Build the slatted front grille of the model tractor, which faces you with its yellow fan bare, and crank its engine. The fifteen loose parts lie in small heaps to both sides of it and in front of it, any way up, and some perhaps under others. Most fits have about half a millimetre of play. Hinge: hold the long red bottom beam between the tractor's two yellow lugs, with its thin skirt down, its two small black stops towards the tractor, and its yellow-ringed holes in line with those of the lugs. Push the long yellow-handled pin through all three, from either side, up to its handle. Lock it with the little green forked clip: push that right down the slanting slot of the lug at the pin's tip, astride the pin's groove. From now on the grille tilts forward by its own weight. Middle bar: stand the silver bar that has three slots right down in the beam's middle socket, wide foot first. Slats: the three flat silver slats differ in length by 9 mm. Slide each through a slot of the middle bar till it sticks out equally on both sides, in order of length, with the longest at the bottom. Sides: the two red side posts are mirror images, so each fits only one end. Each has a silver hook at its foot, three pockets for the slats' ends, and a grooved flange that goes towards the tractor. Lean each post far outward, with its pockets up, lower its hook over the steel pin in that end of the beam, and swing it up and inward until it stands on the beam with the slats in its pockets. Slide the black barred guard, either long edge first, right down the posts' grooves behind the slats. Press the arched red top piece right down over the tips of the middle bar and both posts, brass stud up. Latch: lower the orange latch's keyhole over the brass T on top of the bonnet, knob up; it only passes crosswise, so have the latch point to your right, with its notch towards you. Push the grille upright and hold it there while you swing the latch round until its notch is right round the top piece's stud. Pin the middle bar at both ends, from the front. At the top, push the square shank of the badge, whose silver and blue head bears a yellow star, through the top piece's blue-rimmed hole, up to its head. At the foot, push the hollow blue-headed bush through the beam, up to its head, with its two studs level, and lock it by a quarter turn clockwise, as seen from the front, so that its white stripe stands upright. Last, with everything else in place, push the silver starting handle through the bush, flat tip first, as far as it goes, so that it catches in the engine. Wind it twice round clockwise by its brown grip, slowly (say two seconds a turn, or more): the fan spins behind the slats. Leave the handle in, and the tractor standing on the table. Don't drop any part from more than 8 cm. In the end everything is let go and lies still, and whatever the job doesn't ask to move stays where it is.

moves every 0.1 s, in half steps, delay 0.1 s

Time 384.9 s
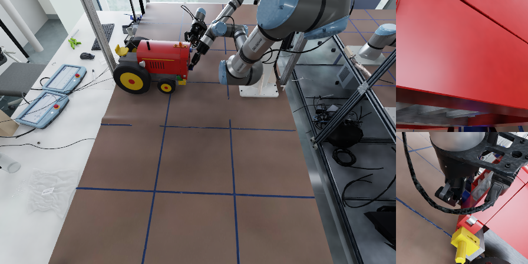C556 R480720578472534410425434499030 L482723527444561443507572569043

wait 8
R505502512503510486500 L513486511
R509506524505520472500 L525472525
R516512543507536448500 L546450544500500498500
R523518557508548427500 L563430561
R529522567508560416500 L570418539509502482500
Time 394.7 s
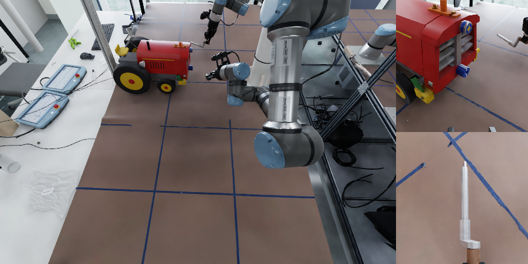C556 R515724595473596494555520581015 L513700483461562568587500550043

R557468281471452517490 L488566541504504502500
R559468279469454518490 L488566543506504502500
R559470281469456518490 L488566543506504504500
R559470281469460516490 L488566543506504504500
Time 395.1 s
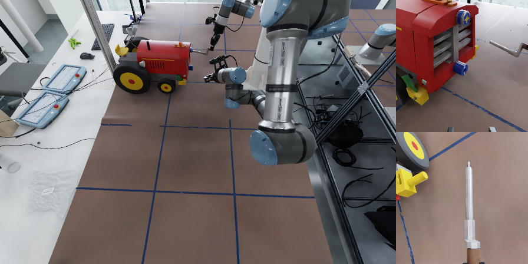C556 R522720569469592477536534587015 L511708488461561569587500549043

R559470281467462516490 L488566541504504504500
R559470281467464516490 L488566541504504502500
R559470281467466516490 L488566541504504502500
R551474311471470513490 L490558537504504502500
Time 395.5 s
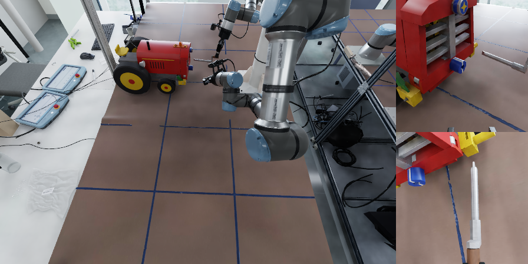C556 R529716542469586460519547586015 L509716493461559571588500548043

R544478340475476511490 L491548530
R521484391482484507490 L495534522
R499490434488490505490 L497522514
R484494465494494502490 L500512510
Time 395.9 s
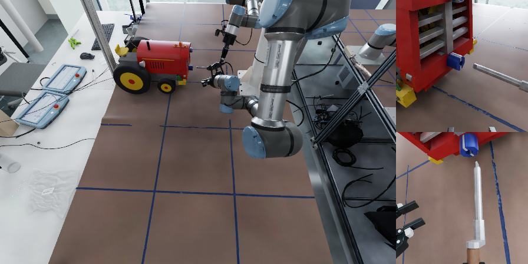C556 R533714525469580448509556582015 L508721496462558572589500547043

R475498485 L502506506
R474498495 L502504504
R478500499 L502502504
R484500499
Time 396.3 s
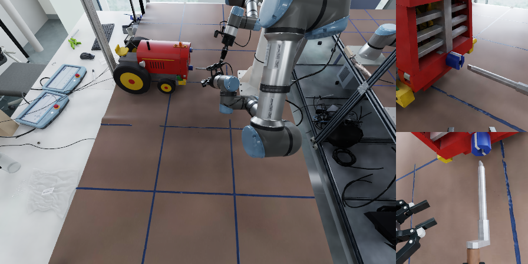C556 R531714523470579447508557582015 L508722496462558572589500546043

R488500499
R492500498
R496500500
hold
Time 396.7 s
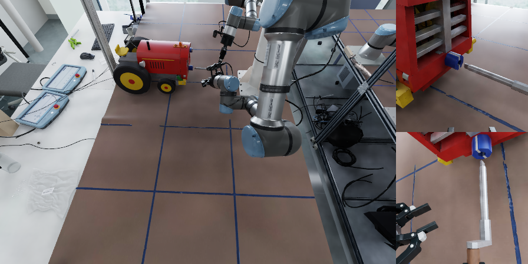C556 R530714523470579447508557582015 L508722497462558573589500546043

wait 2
R496500502
R496502504500498504490
R492502504
R488502505
R488502503
R488500503
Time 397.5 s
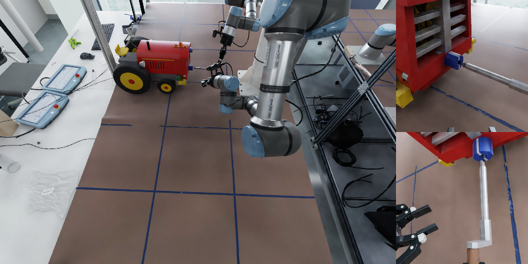C556 R529714523469579447506558582015 L508722497462558573589500546043

R488500503
R488500501
R488500501
R488500501
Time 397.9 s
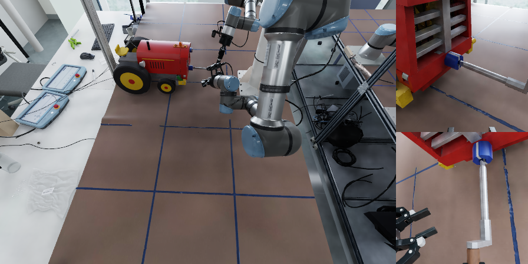C556 R527714524469579447506557582015 L508722497462558573589500546043

R488500501
R488498501
R486498501
R484498501
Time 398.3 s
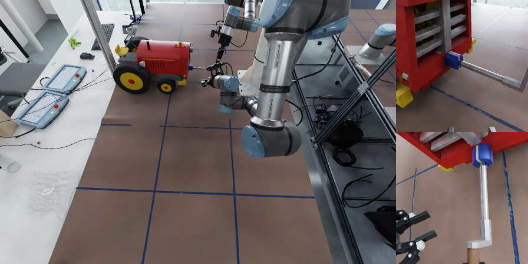C556 R526714524469579447506557582015 L508722497462558573589500546043

R482500501
R480500501
R478500501
R476500501
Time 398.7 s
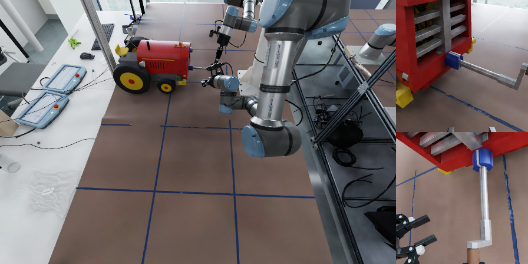C556 R523714524469579447506557582015 L508722497462558573589500546043

R474498501
R474498501
R474498501
R474498501
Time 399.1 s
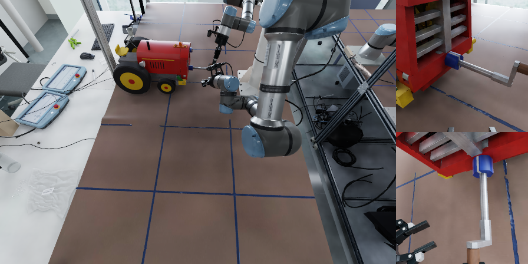C556 R520714524469579447506557582015 L508722497462558572589500546043

R474500501
R474500501
R474500501
R474500501
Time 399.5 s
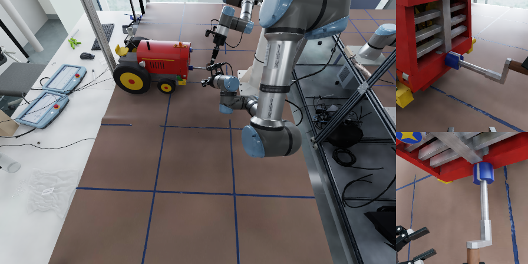C556 R517714525469579447506557582015 L508722497462558572589500546043

R474498501
R474498501
R474498501
R474498501
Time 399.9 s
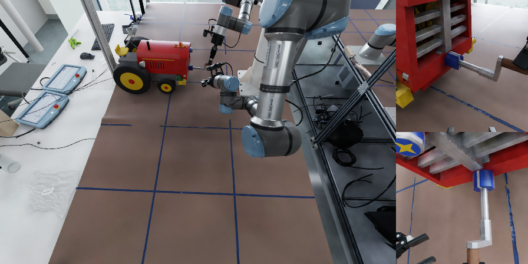C556 R514714525469579447506557582015 L508722497462558572589500546043

R474500501
R476500501
R476500501
R476500501
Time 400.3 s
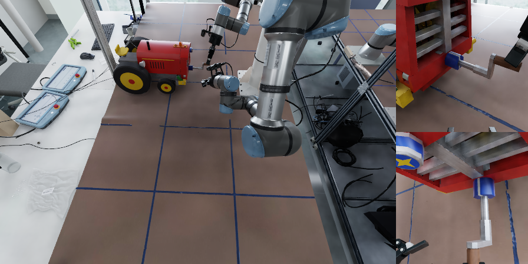C556 R511714525469579447506557582015 L508722497462558572589500546043

R474498501
R474498501
R478498501
R480500501
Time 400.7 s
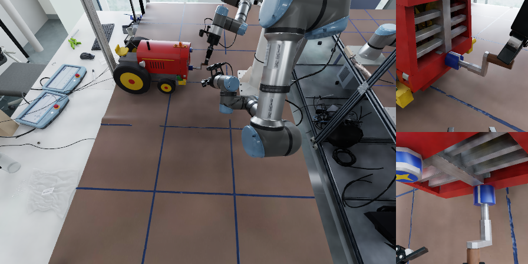C556 R508714525469579447506557582015 L508722497462558572589500546043

R484500501
R486500501
R488500501
R488498501
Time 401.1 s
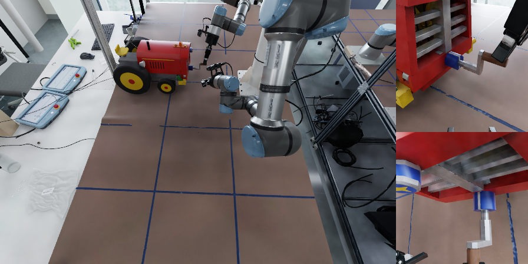C556 R506714526469579447506557582015 L508722497462558572589500546043

R490498500
R490498500
R490500500
R488500501
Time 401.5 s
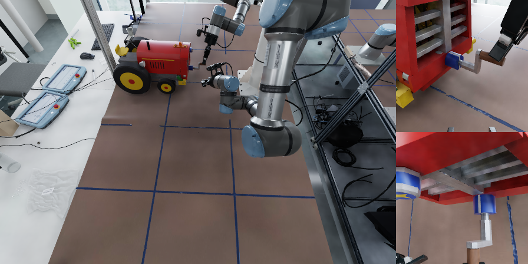C556 R504714526469579447506557582015 L508722497462558572589500546043

R488500501
R488500501
R492498500
R494498500
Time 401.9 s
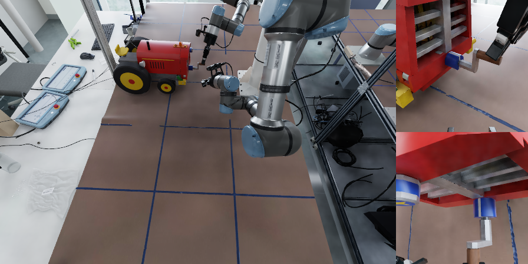C556 R503714526469579447506558582015 L508722497462558572589500546043

R494500500
R494500502
R494500502
R494500502
R494500502
R494500502
R499500512
R501500522
R502506532
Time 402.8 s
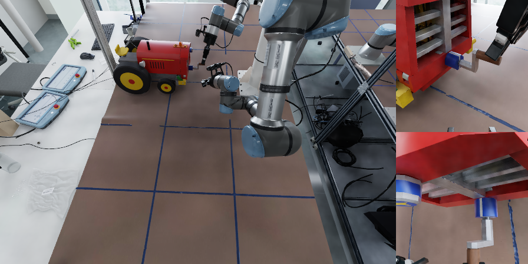C556 R503714526469579446506558581015 L508722497462558573589500546043

R502512540
R502518542
R502524540
R502532536
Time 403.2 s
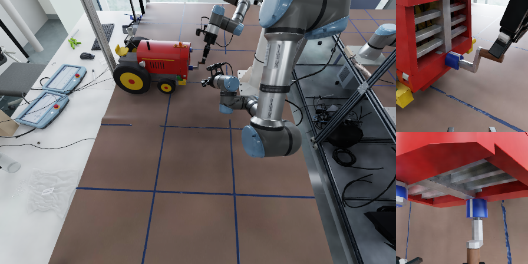C556 R504715530469579446506558581015 L508722497462558573589500546043

R502538532
R501544526
R501548520
R498548510
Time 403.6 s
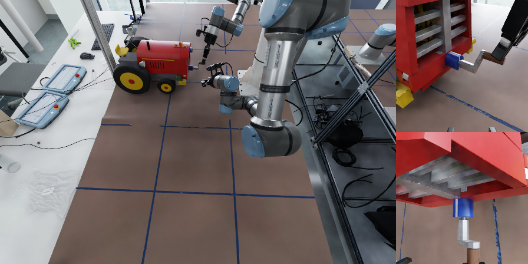C556 R504719534469579447506558582015 L508722497462558573589500546043

R498548502
R498546494
R497546486
R497542478
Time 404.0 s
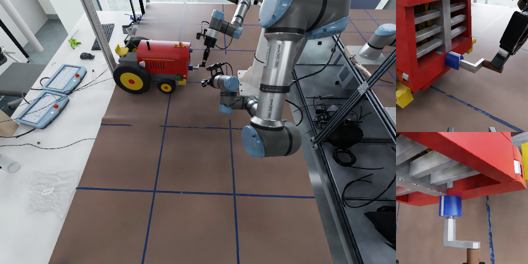C556 R504725534469579447506557582015 L508722497462558573589500546043

R497538472
R496532464
R496526460
R496518454
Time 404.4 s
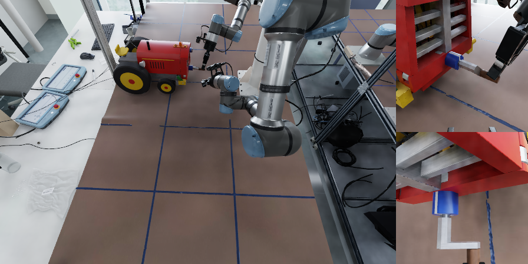C556 R504730531469579447506557582015 L508722497462558573589500546043

R496512452
R496504450
R496496450
R496488450
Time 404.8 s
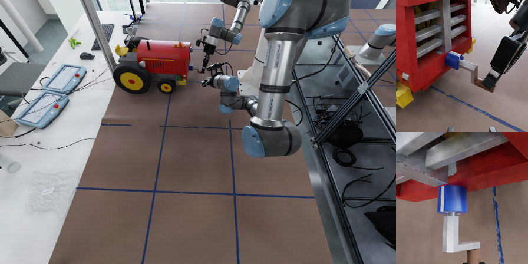C556 R503731525469579447506557582015 L508722497462558573589500546043

R496480452
R496474458
R496468462
R496462468
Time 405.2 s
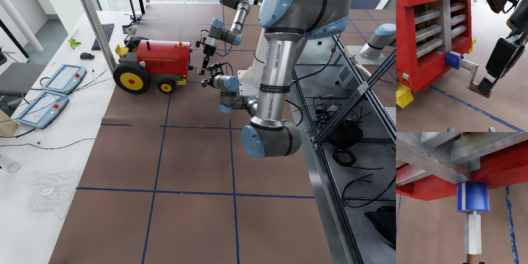C556 R503729520469579447506557582015 L508722497462558573589500546043

R497456474
R497452482
R497450488
R498450498
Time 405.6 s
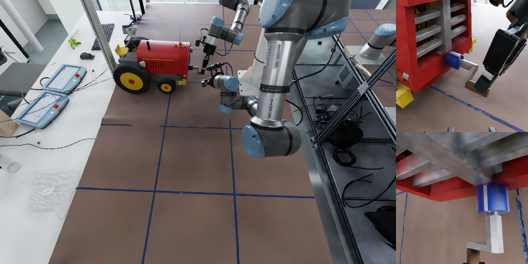C556 R502724517469579447506557582015 L508722497462558573589500546043

R500450504
R501452514
R501454520
R501460528
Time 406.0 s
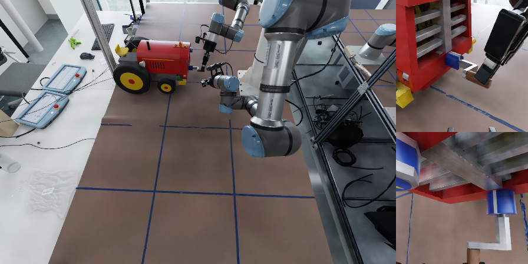C556 R503719518469579447506558582015 L508722497462558573589500546043

R502464534
R502470540
R502476544
R502484548
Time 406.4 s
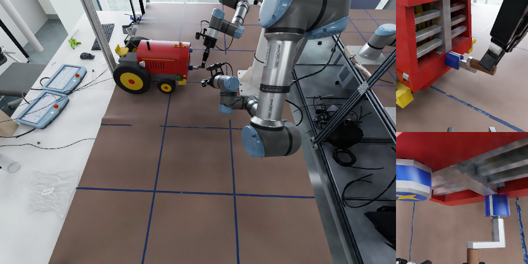C556 R503715522469579447506558582015 L508722497462558573589500546043

R502492550
R502500550
R502508548
R502516546
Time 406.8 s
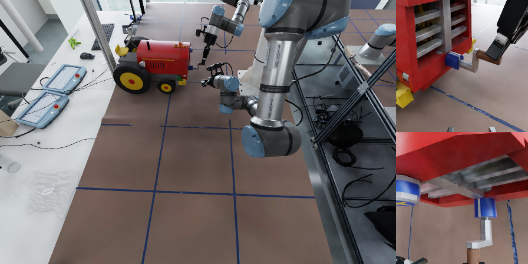C556 R503714527469579447506558581015 L508722497462558573589500546043

R502524544
R502530540
R502536536
R501542528
